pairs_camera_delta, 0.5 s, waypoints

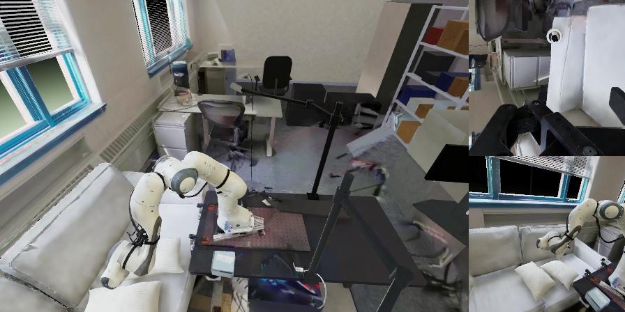R -460 429 1223, 12 -22 97, -2 97 22, 65. Camera 1506, 0 -81 -59

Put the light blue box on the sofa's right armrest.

position x=+95 y=+97 z=-137 rotation rx=+1.4 ry=+1.6 rz=+2.4 grip=-1
